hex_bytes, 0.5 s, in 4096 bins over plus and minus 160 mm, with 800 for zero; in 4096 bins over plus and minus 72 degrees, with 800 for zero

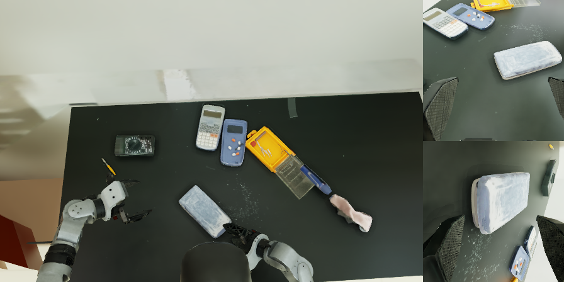R 68 1006 176, -71 56 43, -39 -82 42, 63. L -166 909 254, 79 47 39, 45 -2 -90, 81. Camera 1060, 1 91 42, 100 -2 0

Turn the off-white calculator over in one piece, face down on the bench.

7989816266DC7FD7BE38E800800800800800800000
